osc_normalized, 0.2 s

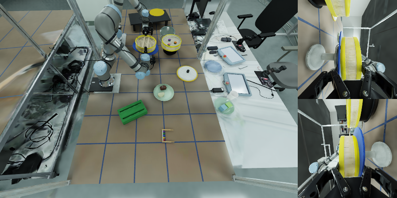R 397 -75 174, 0 100 0, -5 0 -100, 73. L 396 122 177, 1 -100 0, 4 0 100, 73. Camera 424 -1125 998, 0 49 -87, 100 -1 -1

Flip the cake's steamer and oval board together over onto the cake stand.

[0.003, 0.000, -0.014, -0.006, -0.030, 0.000, 0.27, 0.001, 0.000, -0.017, 0.001, -0.030, 0.000, 0.27]
